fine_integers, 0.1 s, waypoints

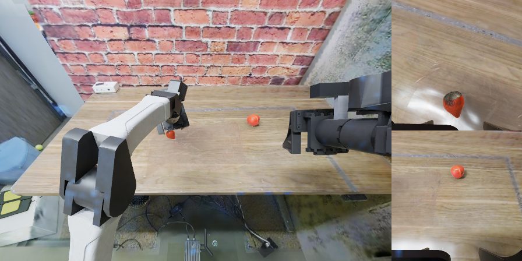R 334 -252 215, 73 -1 -68, 0 -100 2, 73. L 534 130 77, 58 21 -79, 34 -94 0, 74. Camera 83 34 546, 69 0 -72, -2 -100 -1
33383,-25189,21486,28685,150,12508,7336,53390,13029,7717,-28272,-4917,-9761,7363

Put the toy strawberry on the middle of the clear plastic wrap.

33378,-25191,21474,28687,150,12502,7336,54004,13795,5376,-28290,-4644,-9511,7363
